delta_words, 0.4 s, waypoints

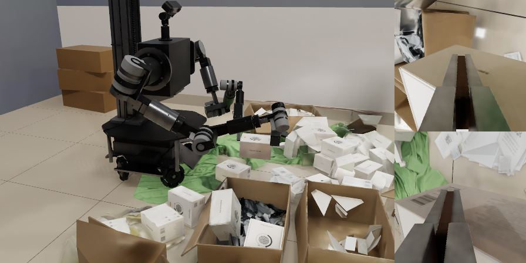R 383 652 1642, 13 78 62, -18 63 -76, 0. L 210 655 1697, -7 78 -63, 19 63 76, 0. Base. Camera 947, 0 34 94, 100 0 0

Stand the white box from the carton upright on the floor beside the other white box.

R right 3 down 46 away 114 cw 11 L right 16 down 45 away 145 cw 11 B500500501
